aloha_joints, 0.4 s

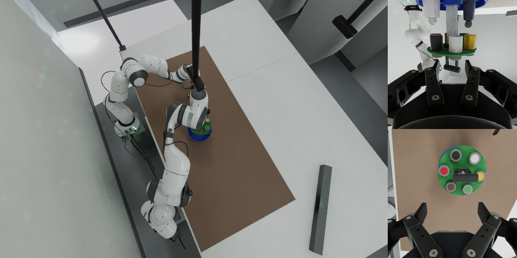R joints 22 20 28 -59 -12 78 -52, 467 7 408, 2 -2 -100, 99 16 2, 87. L joints 20 30 -24 -100 -67 80 -51, 547 179 231, -33 -94 1, 94 -33 0, 51. Camera 273 -331 1453, 13 28 -95, 91 -42 0
[0.344, 0.521, -0.412, -1.753, -1.166, 1.393, -0.888, 0.58, 0.386, 0.346, 0.497, -1.027, -0.209, 1.353, -0.909, 1.00]

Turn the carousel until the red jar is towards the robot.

[0.344, 0.521, -0.412, -1.753, -1.166, 1.393, -0.888, 0.58, 0.366, 0.309, 0.498, -1.080, -0.180, 1.379, -0.913, 1.00]
